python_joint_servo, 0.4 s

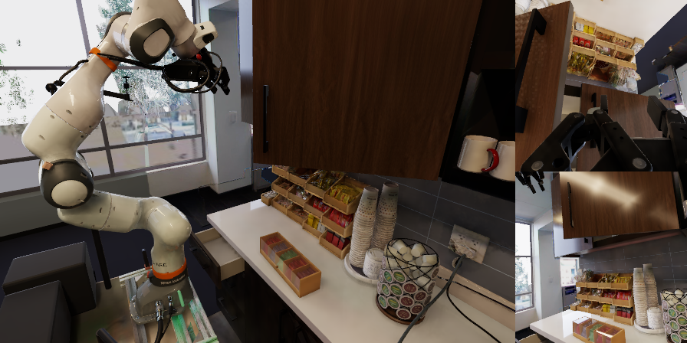R joints 11 -61 -9 -107 9 89 -21, 234 14 855, 63 32 -71, -46 89 0, 49. Camera -129 -869 929, 46 81 -36, 87 -50 0
arm.servo_j([0.189, -1.062, -0.161, -1.869, 0.160, 1.556, -0.369])
arm.gripper.move(0.049)

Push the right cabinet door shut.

arm.servo_j([0.294, -1.047, -0.325, -1.807, 0.140, 1.477, -0.553])
arm.gripper.move(0.048)
